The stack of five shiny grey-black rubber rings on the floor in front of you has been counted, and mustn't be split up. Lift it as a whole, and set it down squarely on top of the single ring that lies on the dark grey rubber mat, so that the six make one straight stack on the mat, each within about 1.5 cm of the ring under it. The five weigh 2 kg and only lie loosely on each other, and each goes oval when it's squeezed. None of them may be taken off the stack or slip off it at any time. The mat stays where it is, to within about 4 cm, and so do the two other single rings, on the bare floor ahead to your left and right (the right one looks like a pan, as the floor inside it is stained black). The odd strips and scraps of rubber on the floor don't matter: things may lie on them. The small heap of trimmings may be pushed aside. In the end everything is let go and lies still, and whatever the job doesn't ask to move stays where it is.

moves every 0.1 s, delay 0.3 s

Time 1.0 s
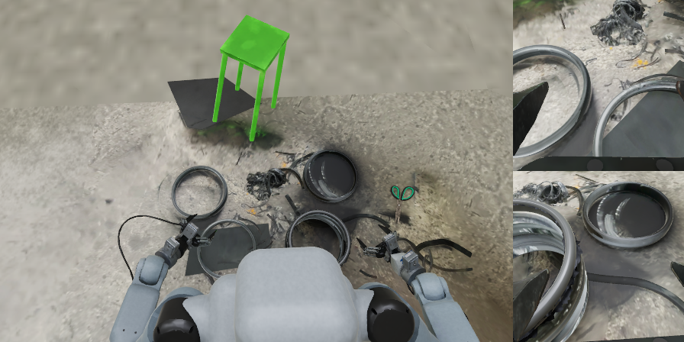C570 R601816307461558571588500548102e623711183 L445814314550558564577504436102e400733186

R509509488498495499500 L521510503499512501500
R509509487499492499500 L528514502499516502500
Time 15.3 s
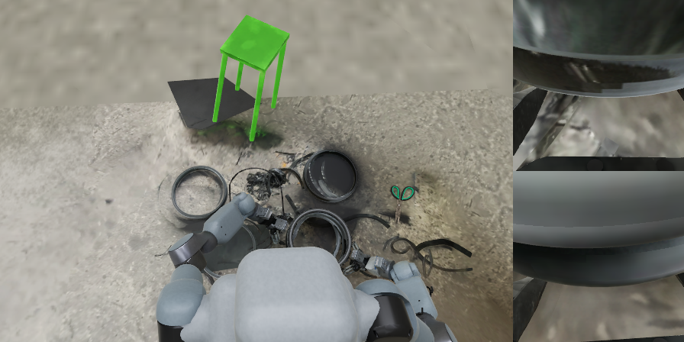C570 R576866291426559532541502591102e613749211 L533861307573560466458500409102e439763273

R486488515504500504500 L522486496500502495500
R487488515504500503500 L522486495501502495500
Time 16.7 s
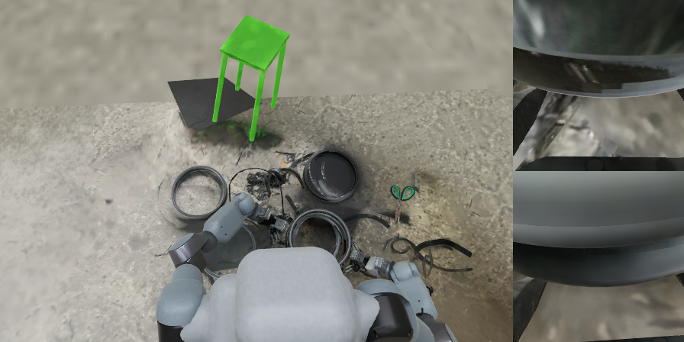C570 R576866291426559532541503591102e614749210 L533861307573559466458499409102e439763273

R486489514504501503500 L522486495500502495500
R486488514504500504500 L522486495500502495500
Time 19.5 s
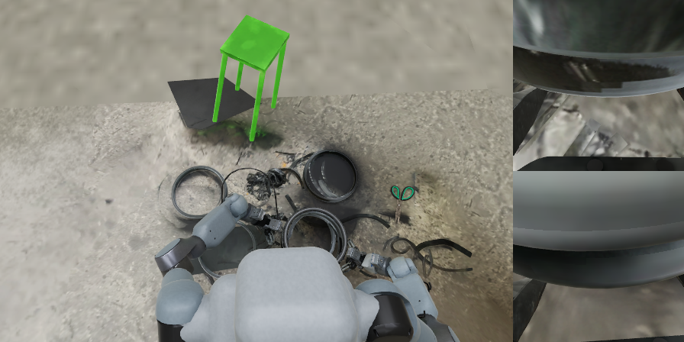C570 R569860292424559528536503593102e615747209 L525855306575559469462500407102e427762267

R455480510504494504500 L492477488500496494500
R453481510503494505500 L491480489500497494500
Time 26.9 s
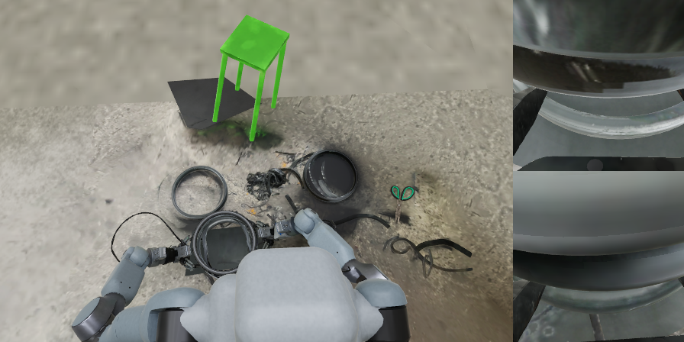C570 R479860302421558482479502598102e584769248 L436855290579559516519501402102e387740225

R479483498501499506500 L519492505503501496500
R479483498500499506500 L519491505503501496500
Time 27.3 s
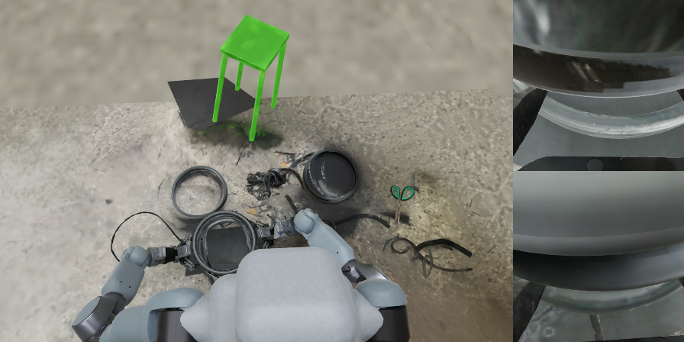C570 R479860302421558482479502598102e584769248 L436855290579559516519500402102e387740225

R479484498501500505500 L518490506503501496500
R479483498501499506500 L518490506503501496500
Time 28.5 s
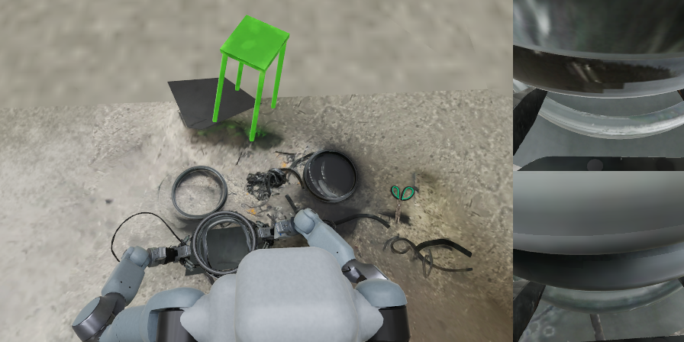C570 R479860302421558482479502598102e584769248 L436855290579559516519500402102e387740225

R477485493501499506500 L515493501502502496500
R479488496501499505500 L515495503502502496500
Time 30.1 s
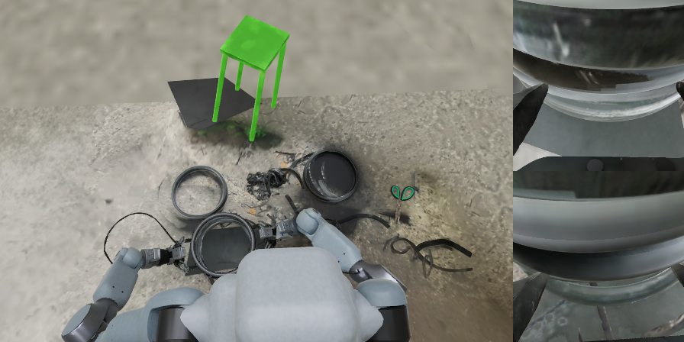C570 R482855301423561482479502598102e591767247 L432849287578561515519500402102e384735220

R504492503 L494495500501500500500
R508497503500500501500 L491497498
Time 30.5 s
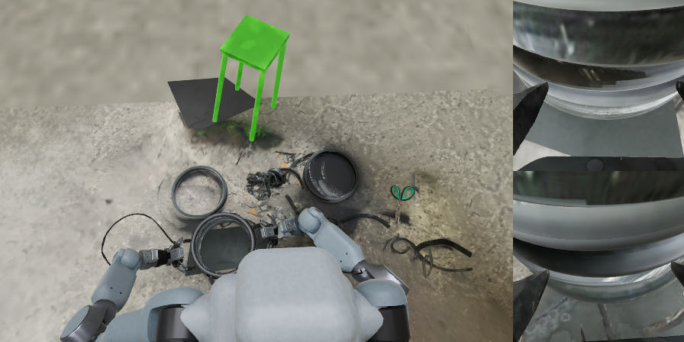C570 R484852301422560482479502598102e593766247 L430848287578560515519500402102e384734220

R523489507 L478490495500500502500
R523483506501500498500 L476486493500500503500
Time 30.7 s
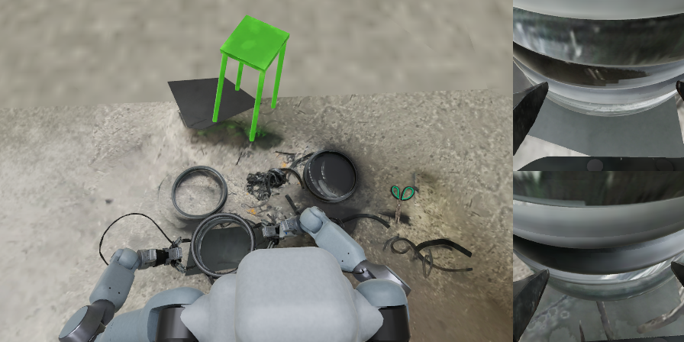C570 R485852302421559482479502598102e594766247 L428847286578560515518501402102e384734219

R523483505 L476484494
R519482503501500498500 L481484494499500501500e494486494
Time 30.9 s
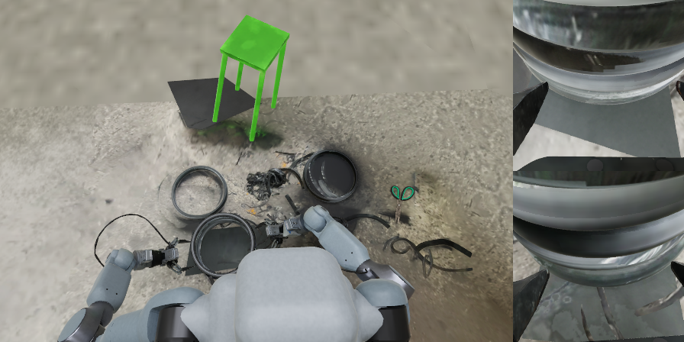C570 R489851303422560482479502598102e597765247 L425846285578561515519500402102e383732218

R513487502 L487488495e497492493
R508490502 L491491498
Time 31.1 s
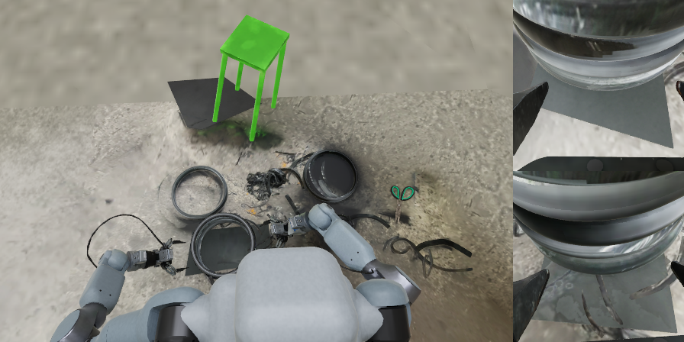C570 R495848304423562482479502598102e600763246 L419843284576563515519500402102e381729218

R503495499 L497496499
R502499499
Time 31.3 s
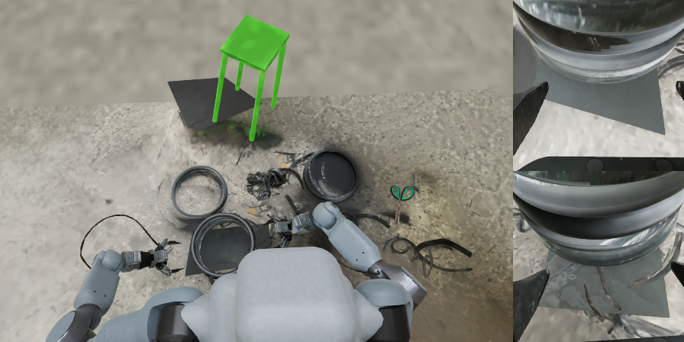C570 R498845305424563483479502598102e603761246 L416840283576563514519500402102e380726217

R500500498
hold
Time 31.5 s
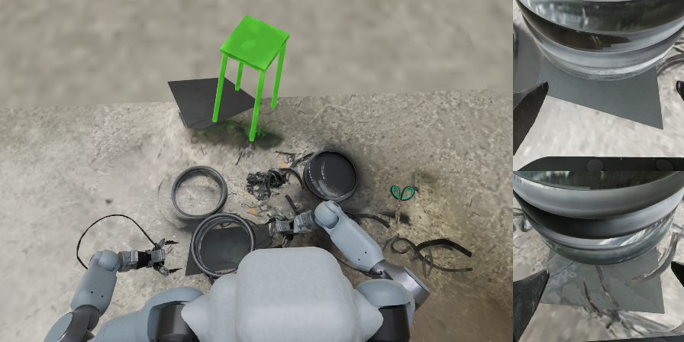C570 R500843306424563483479501598102e604761246 L414838283576564514519500402102e379725216

hold
hold
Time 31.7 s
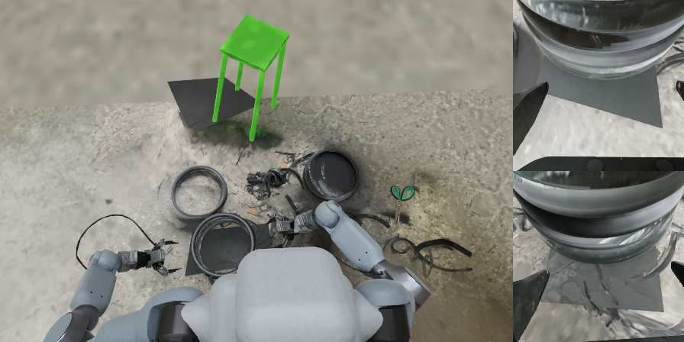C570 R500843306424563483479501598102e605761246 L414838283576564514519500402102e379725216

hold
hold
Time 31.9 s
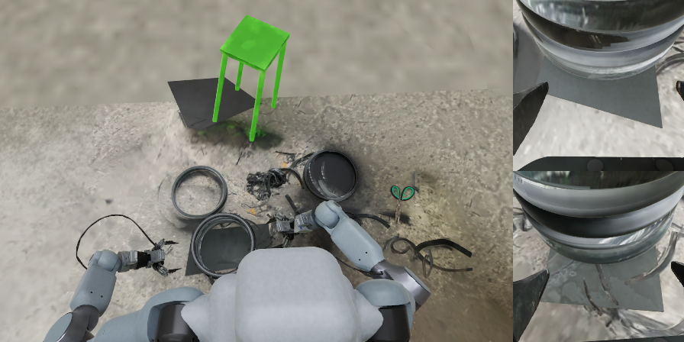C570 R500843306424563483479501598102e605761246 L414838283576564514519500402102e379725216

hold
hold
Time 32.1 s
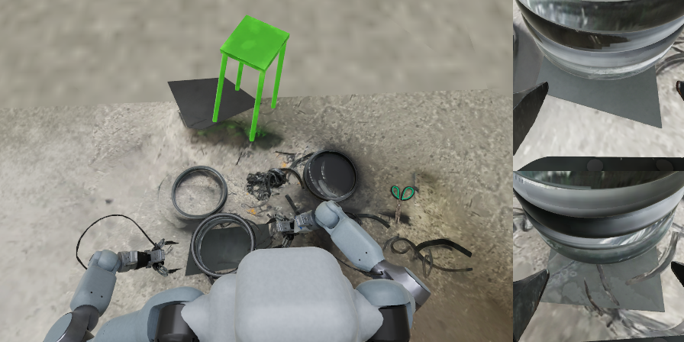C570 R500843305424563483479501598102e605761245 L414838283576564514519500402102e379725216

hold
hold
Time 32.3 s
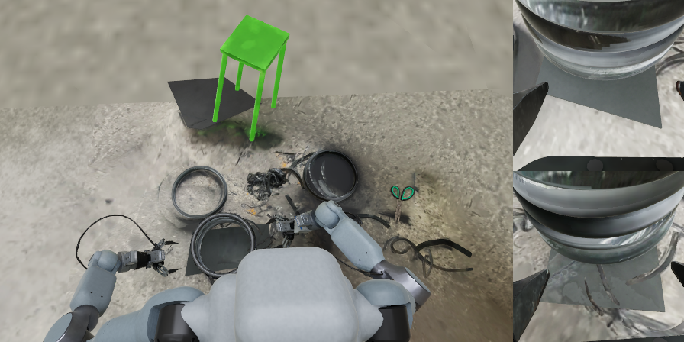C570 R500843305424563483479501598102e605760245 L414838283576564514519500402102e379725216

hold
hold
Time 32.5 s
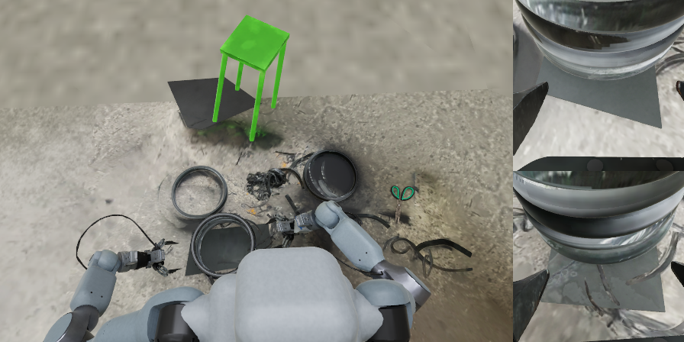C570 R500843305424563483479501598102e605760245 L414838283576564514519500402102e379725216

hold
hold
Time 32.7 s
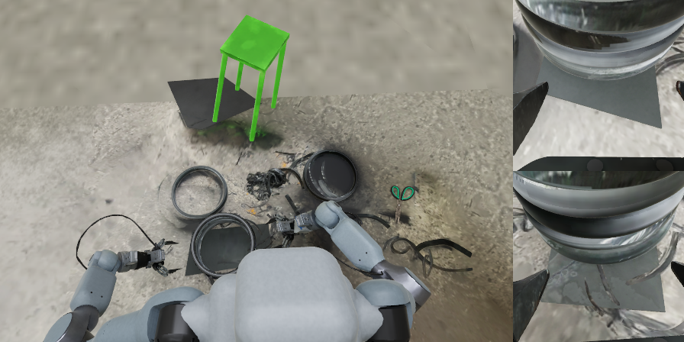C570 R500843305424563483479502598102e605760245 L414838283576564514519500402102e379725216

done
